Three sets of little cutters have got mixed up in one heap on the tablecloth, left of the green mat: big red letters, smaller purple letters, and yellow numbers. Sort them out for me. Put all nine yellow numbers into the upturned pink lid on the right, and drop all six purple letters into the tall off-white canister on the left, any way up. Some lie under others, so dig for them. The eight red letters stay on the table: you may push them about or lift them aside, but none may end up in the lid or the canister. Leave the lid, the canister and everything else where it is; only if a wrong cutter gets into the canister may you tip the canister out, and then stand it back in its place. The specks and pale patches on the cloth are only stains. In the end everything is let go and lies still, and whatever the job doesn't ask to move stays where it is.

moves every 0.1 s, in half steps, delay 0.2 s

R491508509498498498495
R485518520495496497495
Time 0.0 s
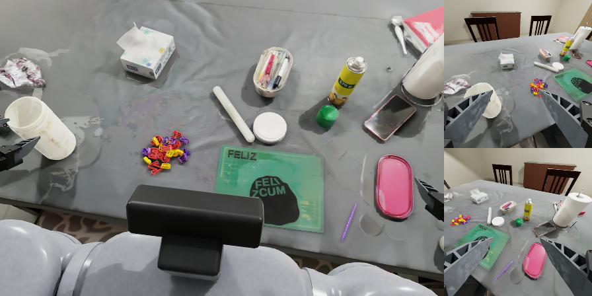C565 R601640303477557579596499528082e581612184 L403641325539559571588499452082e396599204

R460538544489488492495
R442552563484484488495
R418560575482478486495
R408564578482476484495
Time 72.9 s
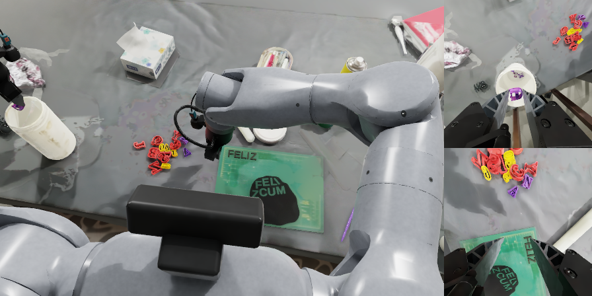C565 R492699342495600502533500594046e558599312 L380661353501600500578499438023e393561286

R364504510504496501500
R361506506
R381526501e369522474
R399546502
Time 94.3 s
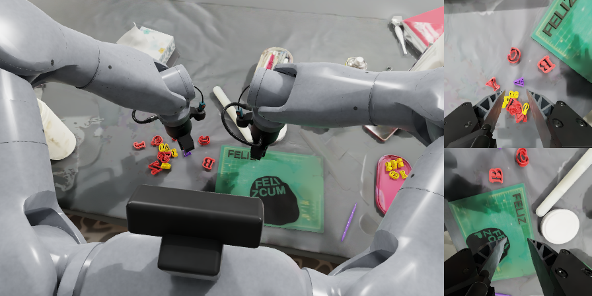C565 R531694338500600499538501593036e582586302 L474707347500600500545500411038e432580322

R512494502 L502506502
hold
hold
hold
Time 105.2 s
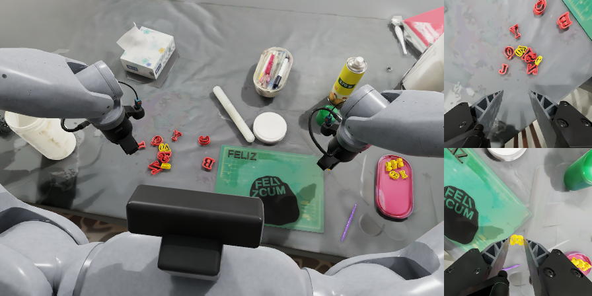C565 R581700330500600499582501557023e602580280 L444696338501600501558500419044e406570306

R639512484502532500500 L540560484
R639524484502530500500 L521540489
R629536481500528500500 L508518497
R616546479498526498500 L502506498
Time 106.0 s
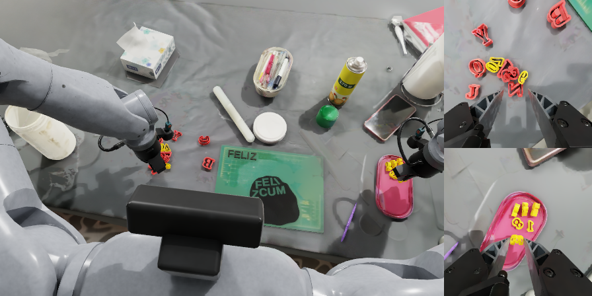C565 R627709324499600500597500525023e608588272 L453710335501600499556499417044e414580316

hold
hold
hold
hold
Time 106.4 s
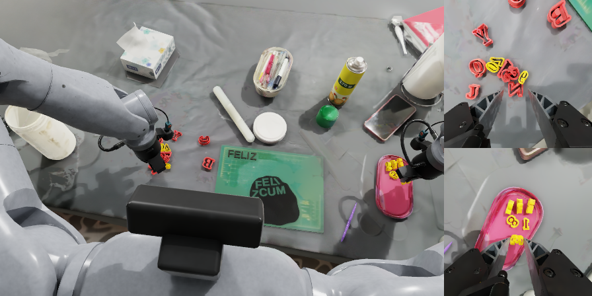C565 R627710324500600500597500525023e608590273 L453710335500600499556499417044e414581316

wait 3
R500508500 L500508500
R500514500 L498514500
R500518498 L498518498
R500518498 L498518498
R502512498500500500514 L500516500
R502504498500500500508 L500514500
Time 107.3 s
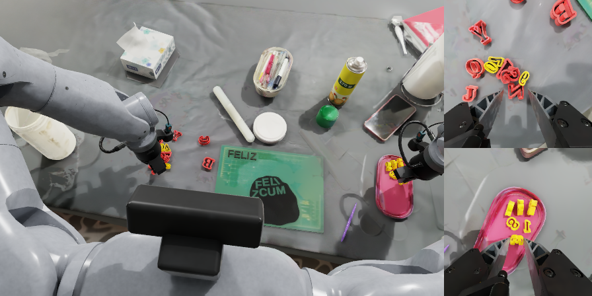C565 R627713324499600500597501525023e607591274 L453713335501600499557499418044e415582316

L500508500502502500495
R500498500 L500504500500502500495
L500500498500500500495
L498500498500500502495
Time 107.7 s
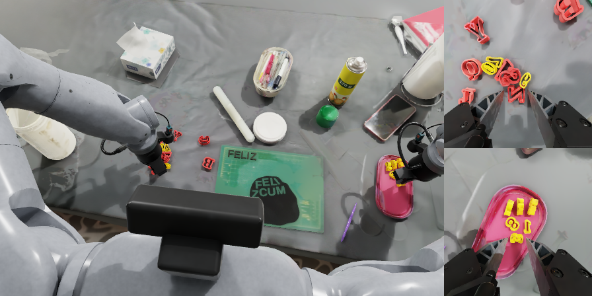C565 R627713324499600500597500525031e607591274 L453715335501600500556499417040e415584317

L500500498500500500495
L502500498500500500495
L500500498500500500495
L500500498500500500495
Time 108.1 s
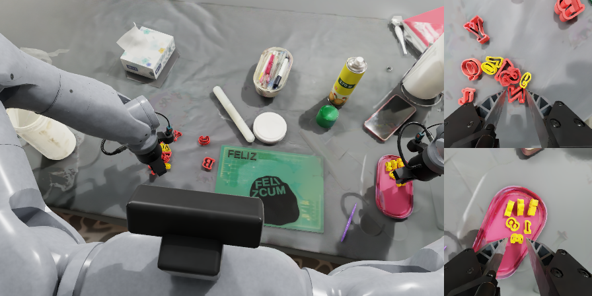C565 R627713324499600500597501525031e607591274 L453715335500600500556500417033e416584317

L500500500500500500495
L500500500500500500495
L500500500500500500495
L500500500500500500508
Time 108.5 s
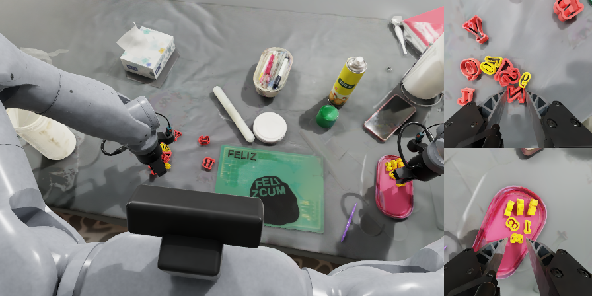C565 R627713324499600500597500525031e607591274 L453715335500600500556500417031e415584317

R500484500500498500500 L494490501
R500470500500494500500 L490480501
R485444506502488500500 L486454504500502500500
R471426508502482500500 L485434506500506500500
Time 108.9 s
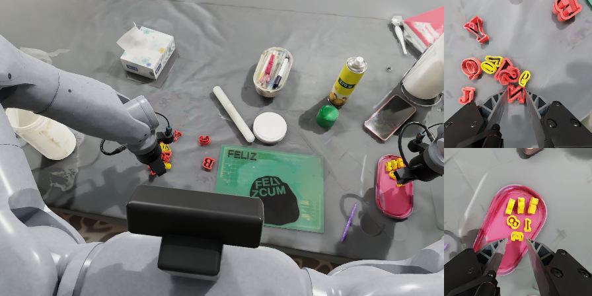C565 R627710323500600500596501527031e608589272 L452713335500600500556500417031e414581316

R436438519502480502500 L459436526502526500500
R412460523504480501500 L433448540502546500500
R425480515502484502500 L437464537502534502500
R451488511500488500500 L454476531502520502500e486482484
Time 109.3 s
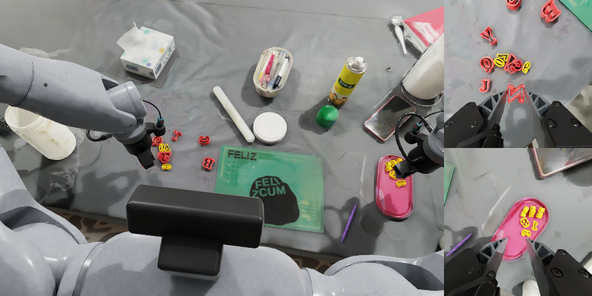C565 R616699325500600500592500540031e608582269 L445701338501600499537498407031e411574311

R479494507 L478488515500510500500e488496490
R491496505 L493496507
hold
hold
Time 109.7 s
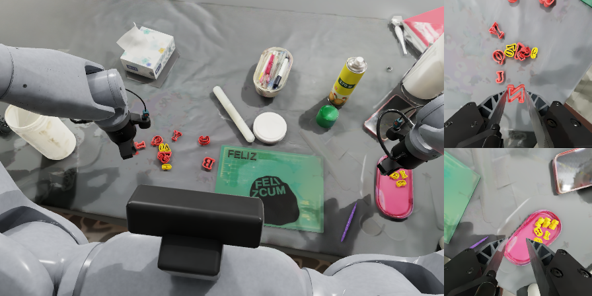C565 R610698325500600500589500545031e608580269 L439698341500600499529499404031e409571309

hold
R484500504502498500506 L498512502
R469500507502498502506 L498524502
R429502512500494502500 L500548498
R401506516500490500500 L500564498
R375508518500484502500 L501558494
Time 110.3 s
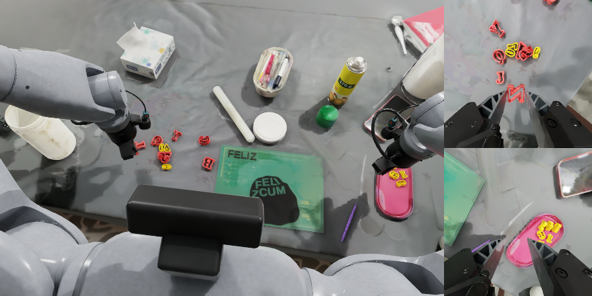C565 R603698327500600501589500546036e607580271 L439703342501600500529500404031e409574310

R367508517500484502500 L501544494
R361508518500484502500 L502530498
R361510516498484502500e450496574 L500524498
R363510516498482502500e439498580 L502512498500500502514
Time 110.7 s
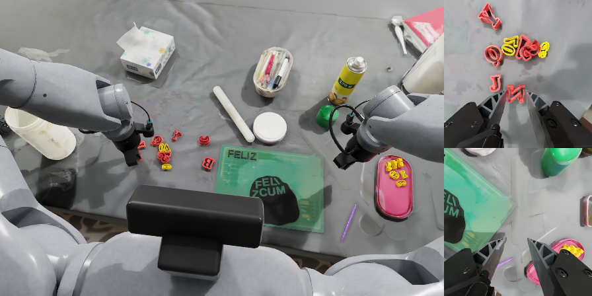C565 R577699332499600502585500553036e602580280 L439713342500600499529499404031e411580314

R363508520500480500500 L502504498500502502508
R361510518500482500500 L504500497
R359510516500484500500 L503500495e493504497
R361510518502484502500 L501484496e489494492
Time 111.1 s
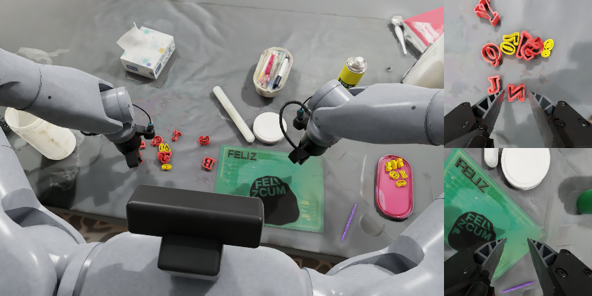C565 R550700336498600502579501562036e589581294 L439714342500600500529500404039e411581314

R361510520502482502500 L501472494
R361510518500484500500 L489438506
R359510520500484500500 L477412507
R359510518502482502500 L450398519
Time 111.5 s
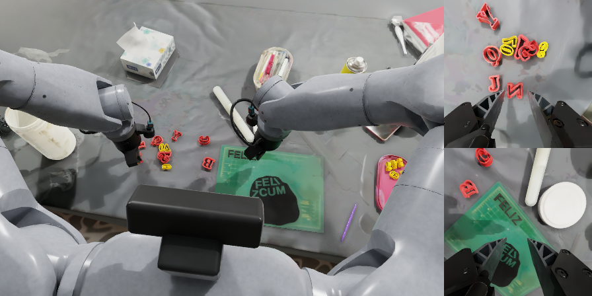C565 R522701341497600503572500569036e572584306 L438708341500600499528499404039e409577311

R359510518502484502500e383520531 L429396524
R359510516500484502500e376520522 L417398528e455448428
R359508520502484500500 L417398530e459458429
R357508519502484500500 L416402532
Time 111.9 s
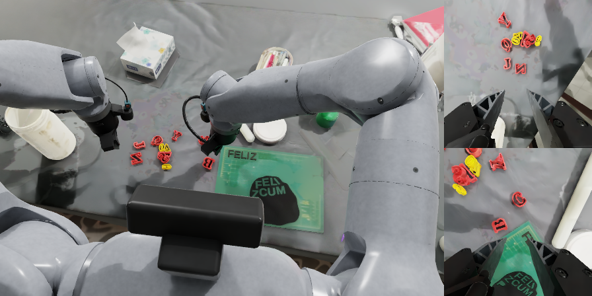C565 R494703345496600503564500577036e551590312 L425687344499600498527498404039e403565300

R355510515500484502500 L412402533
R367520513501488504500 L412416531
R378528512502490502500 L415428530
R420532504 L438452519
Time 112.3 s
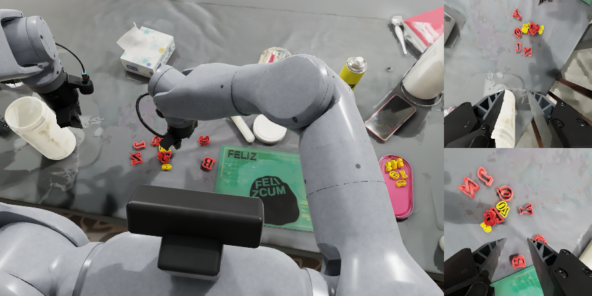C565 R468705350495600504557500582036e528598312 L408668349500600499527499404039e398558290

R447530496 L460472514
R479520497 L481488507
R492508497 L490496503
hold
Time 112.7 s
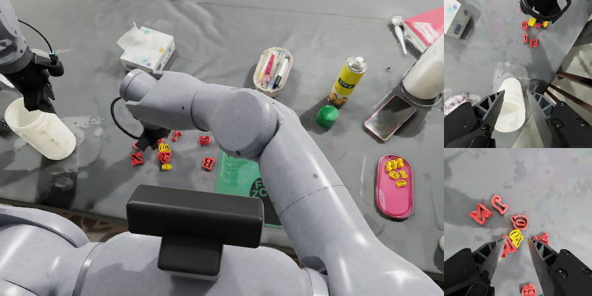C565 R456710351495600504554499584036e515607307 L400661352500600500528500404039e398556287

hold
hold
hold
hold
hold
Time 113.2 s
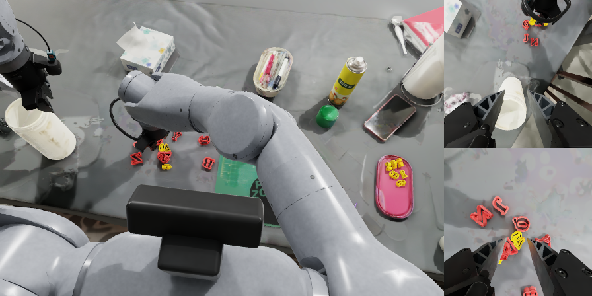C565 R456710351495600504554499584036e514608307 L399661352500600500528500404039e398556287

hold
R500506500498500500495
R500512500498500500495
R500516498500500500495
R497516496
R498514498
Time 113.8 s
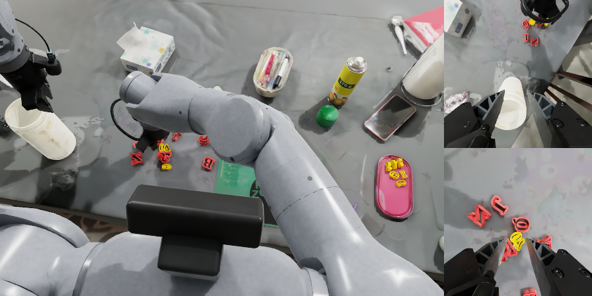C565 R456712351495600503554500584031e513610306 L399661352500600500528500404039e397556287

R498512500
R500508500500502502495
R498504498500502502495
R502502500500500500495
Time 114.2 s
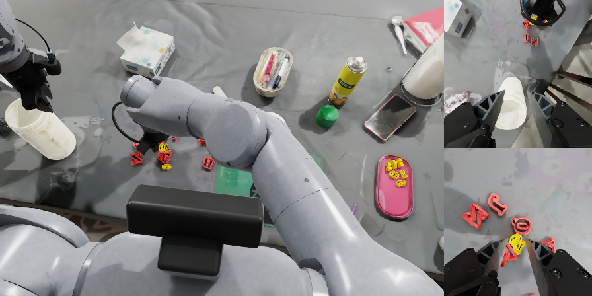C565 R456714351494600504554500584028e513612305 L399661352500600500528500404039e397556287

R502500502500500500495
R502500502500500500495
R500500502500500500495
R500500502500500500495
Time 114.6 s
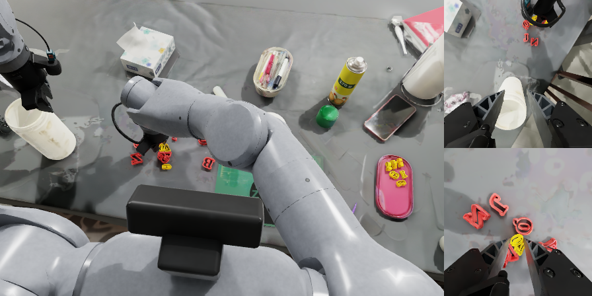C565 R456714351494600504554500584022e513612305 L399661352500600500528500404039e397556287

R500500500500500500495
R500500498500500500495
R500500498500500500508
hold
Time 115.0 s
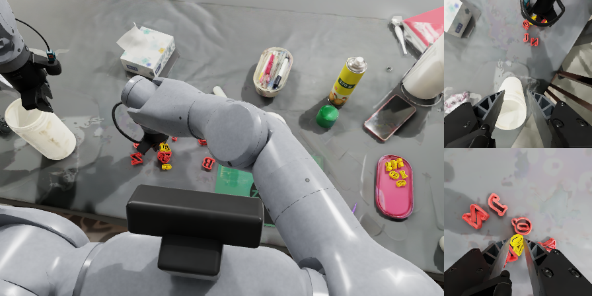C565 R456714351495600504554499584021e513612305 L399661352500600500528500404039e397556287

hold
hold
R500488500
R500476500
R508452503500498498500
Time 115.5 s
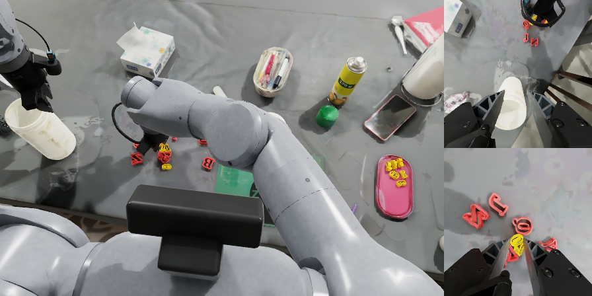C565 R456714350494600503554500584021e514610306 L399661352500600500528500404039e397556287

R515436504
R539438504499484496500
R563448499497472492500
R557464502499480490500
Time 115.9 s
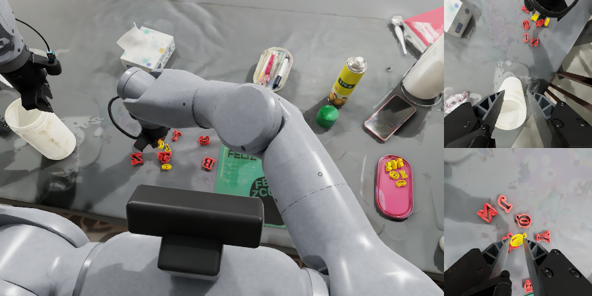C565 R458704349495600501549501587021e518603309 L399661352500600500528500404039e397556287

R539476504501488494500
R518490501500492498500
R509496505e493486497
R503498506e492490497
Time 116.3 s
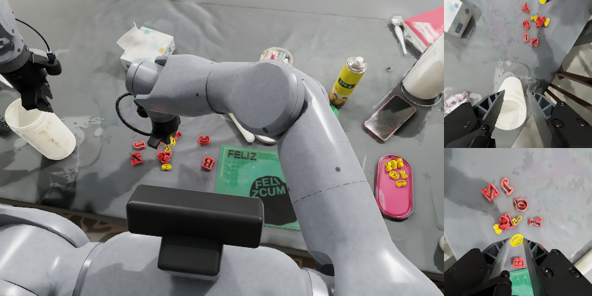C565 R467698348499600499539501592021e523594311 L399661352500600500528500404039e397556287

R501498506
hold
hold
hold
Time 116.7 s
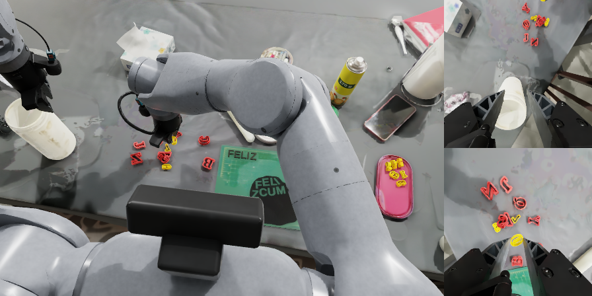C565 R467698349499600499539501592021e522593311 L399661352500600500528500404039e397556287

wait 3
R516500498500504498500
R531500493500508500500
R569498490500516500500
R599498488500522500500
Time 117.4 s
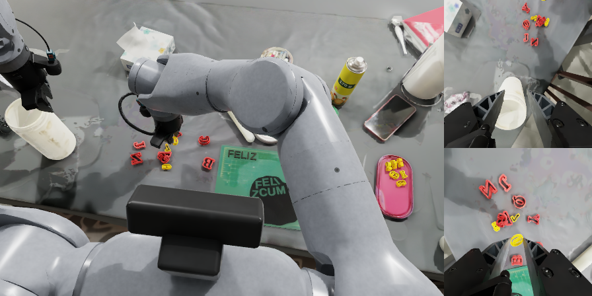C565 R469699348500600500541500591021e526591311 L399661352500600500528500404039e397556287

R623498486500526500500e588444505
R635496484498530500500e588440495
R646494487500530498500
R641496486500532500500
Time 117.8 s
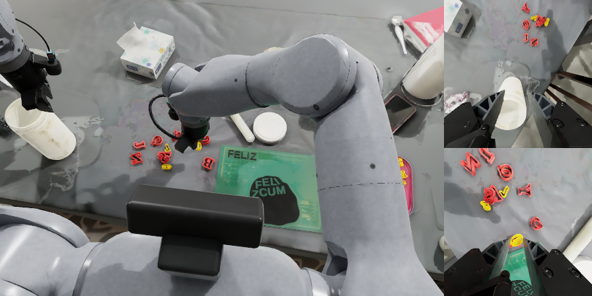C565 R492699344499600499557501582021e542584312 L399661352500600500528500404039e397556287

R639498482500532500500
R637498482500532500500
R637498480500532500500
R637498480500532502500
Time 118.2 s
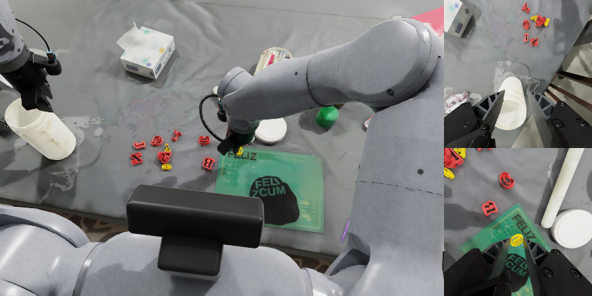C565 R520699341500600500573500568021e561577308 L399661352500600500528500404039e397556287

R635498481500532502500
R635498481500532500500
R632498479500532502500
R632498479500532502500e591506432
